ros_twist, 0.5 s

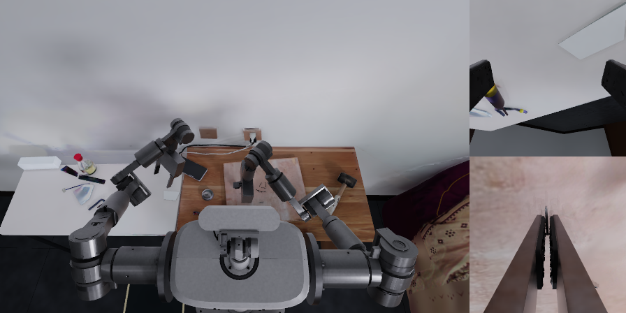R 393 -16 52, 3 8 -100, 100 4 3, 3. L 452 371 77, -36 35 -87, -70 -71 0, 93. Camera -123 -4 1251, 51 3 -86, 2 -100 -2

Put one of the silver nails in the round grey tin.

right_twist: {linear: {x: 0.016, y: 0.279, z: -0.011}, angular: {x: 0.36, y: -0.13, z: -0.09}}
right_gripper: {position: 0.000}
left_twist: {linear: {x: 0.000, y: 0.000, z: 0.000}, angular: {x: 0.00, y: 0.00, z: 0.00}}
left_gripper: {position: 0.094}
